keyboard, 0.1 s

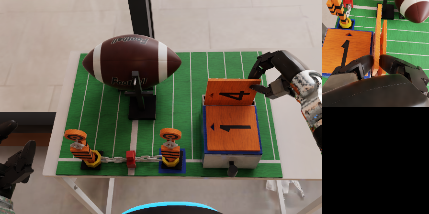R 173 597 411, -70 72 2, -3 -5 100, 6, tips -11 80 125, -11 94 123, -48 44 59. L -286 513 259, 63 -32 71, -72 10 69, 52, tips 13 56 125, 13 117 133, 47 44 55. Camera 757, -5 85 52, 100 5 0

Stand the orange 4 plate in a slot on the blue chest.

R> f1 x6 L> z6
